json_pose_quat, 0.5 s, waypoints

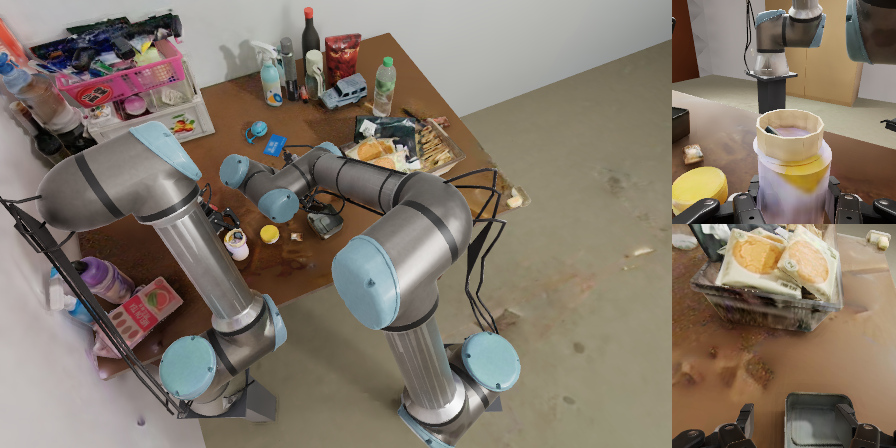R 470 53 99, 25 -56 -79, -84 -54 11, 68. L 353 279 43, -55 -75 -37, -81 59 0, 52. Camera -152 8 1055, 49 -1 -87, -2 -100 0
{"right": {"position": [0.470, 0.053, 0.099], "rotation": [0.202, 0.838, -0.437, 0.256], "gripper": 0.068}, "left": {"position": [0.353, 0.279, 0.043], "rotation": [0.500, 0.376, -0.738, 0.254], "gripper": 0.052}}

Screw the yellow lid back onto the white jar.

{"right": {"position": [0.415, 0.177, 0.046], "rotation": [0.036, 0.946, -0.321, 0.030]}, "left": {"gripper": 0.013}}
